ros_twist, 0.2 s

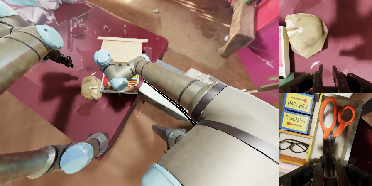R 446 155 76, 0 0 -100, -99 -13 0, 22. L 554 488 186, 0 0 -100, 10 99 0, 24. Camera 180 -2 680, 30 -3 -95, -3 -100 2

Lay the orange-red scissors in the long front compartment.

right_twist: {linear: {x: 0.005, y: -0.001, z: -0.031}, angular: {x: 0.00, y: 0.00, z: -0.04}}
right_gripper: {position: 0.000}
left_twist: {linear: {x: 0.000, y: 0.000, z: 0.000}, angular: {x: 0.00, y: 0.00, z: 0.00}}
left_gripper: {position: 0.024}
